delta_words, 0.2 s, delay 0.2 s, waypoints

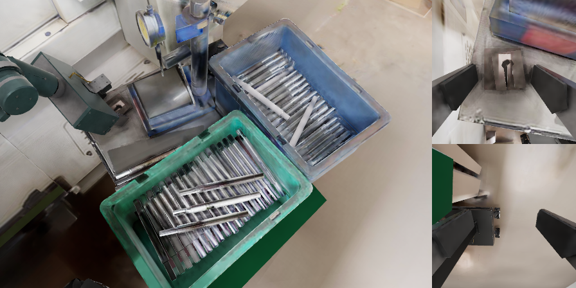R 360 495 -32, -1 100 0, 90 1 -43, 80. L -209 654 394, 31 90 30, 67 1 -74, 68. Camera 668, 1 90 43, 100 -1 0

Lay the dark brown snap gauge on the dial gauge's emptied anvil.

R right 1 down 1 near 2 tipaway 0 L right 3 down 4 away 3 ccw 1 tipright 1 close 1
